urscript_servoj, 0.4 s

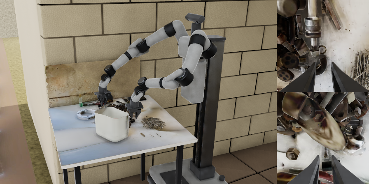R joints -57 25 -73 -39 -10 -7 -55, 517 -291 25, 0 -1 -100, 98 19 0, 20. L joints -42 26 -72 -98 -7 52 -50, 393 -7 27, -2 -18 -98, -100 9 0, 26. Camera 986 1619 832, -34 -88 -34, -93 36 0
servoj([-0.9891, 0.4371, -1.2816, -0.6746, -0.1685, -0.1202, -0.9684]) # right
rq_move(198) # right
servoj([-0.7349, 0.4528, -1.2502, -1.7097, -0.1210, 0.9106, -0.8758]) # left
rq_move(182) # left

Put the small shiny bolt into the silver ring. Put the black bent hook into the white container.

servoj([-0.9652, 0.4075, -1.2505, -0.6300, -0.2066, -0.1388, -0.9617]) # right
rq_move(199) # right
servoj([-0.7149, 0.4297, -1.2514, -1.6805, -0.1349, 0.9071, -0.8621]) # left
rq_move(180) # left
